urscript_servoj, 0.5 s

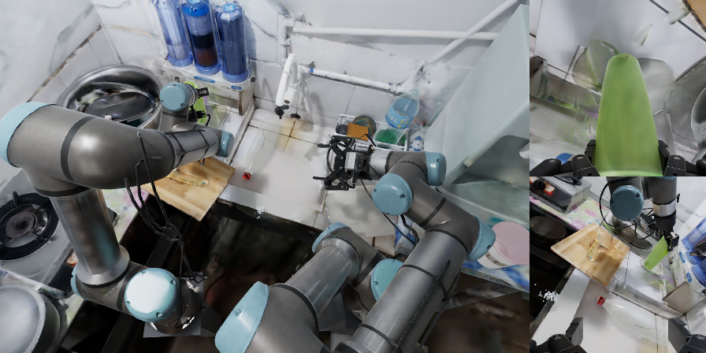R joints 44 -137 141 -76 -36 32, 337 -137 254, 45 69 -57, 86 -17 48, 87. L joints 71 -69 116 -181 -74 -23, 698 266 171, 72 4 -69, -15 98 -10, 61. Camera -136 36 986, 51 -3 -86, -4 -100 1
servoj([0.7684, -2.3937, 2.4638, -1.3222, -0.6368, 0.5637]) # right
rq_move(2) # right
servoj([1.2342, -1.2086, 2.0302, -3.1630, -1.2908, -0.4095]) # left
rq_move(78) # left

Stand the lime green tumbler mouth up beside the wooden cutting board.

rq_move(0) # right
servoj([1.2501, -1.1950, 2.0046, -3.1404, -1.2428, -0.3259]) # left
rq_move(195) # left
